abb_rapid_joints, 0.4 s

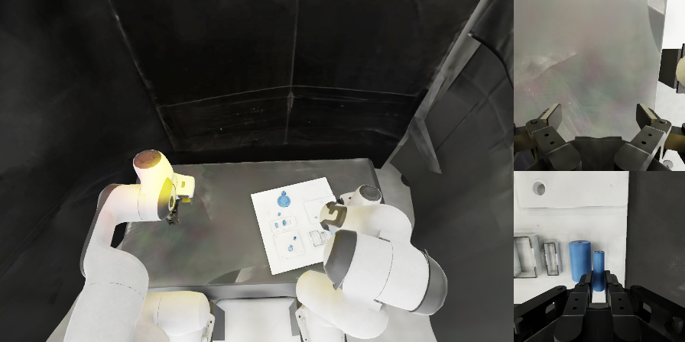R joints -29 -11 3 -168 -2 155 -79, 293 -398 83, -4 0 -100, 17 -99 -1, 13. L joints 0 -41 -1 -153 1 112 45, 331 248 311, 1 2 -100, -100 3 -1, 85. Camera -85 -27 1222, 52 -1 -85, -5 -100 -2
T_ROB_R: MoveAbsJ [-28.8,-10.7,2.8,-167.5,-1.8,154.8,-79.3], vmax, fine, tool0;
T_ROB_R: g_MoveTo 13.2;
T_ROB_L: MoveAbsJ [-0.3,-41.4,-1.0,-152.7,0.6,111.8,45.2], vmax, fine, tool0;
T_ROB_L: g_MoveTo 84.9;

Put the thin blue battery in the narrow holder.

T_ROB_R: MoveAbsJ [-22.4,-15.7,7.7,-172.8,0.7,153.8,-71.3], vmax, fine, tool0;
T_ROB_R: g_MoveTo 0.2;
